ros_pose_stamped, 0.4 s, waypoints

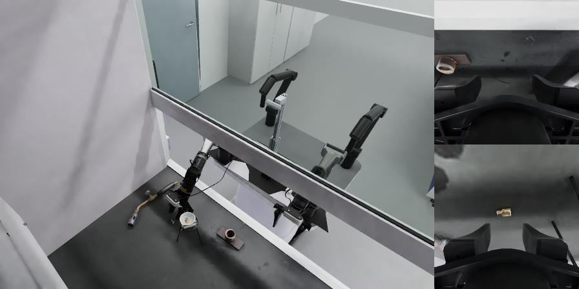R 536 -133 53, 60 0 -80, 4 100 2, 44. L 307 312 153, 58 2 -81, -4 100 0, 83. Camera 889 480 1155, -53 -50 -69, -69 73 0
right_pose: {position: {x: 0.5359, y: -0.1329, z: 0.0535}, orientation: {x: 0.023, y: 0.949, z: 0.005, w: 0.315}}
right_gripper: {position: 0.0438}
left_pose: {position: {x: 0.3070, y: 0.3121, z: 0.1527}, orientation: {x: -0.020, y: 0.952, z: 0.006, w: 0.307}}
left_gripper: {position: 0.0829}

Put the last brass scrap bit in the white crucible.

right_pose: {position: {x: 0.5354, y: -0.1396, z: 0.0487}, orientation: {x: 0.024, y: 0.951, z: -0.007, w: 0.308}}
right_gripper: {position: 0.0440}
left_pose: {position: {x: 0.3067, y: 0.3119, z: 0.1521}, orientation: {x: -0.023, y: 0.952, z: 0.004, w: 0.304}}
left_gripper: {position: 0.0832}
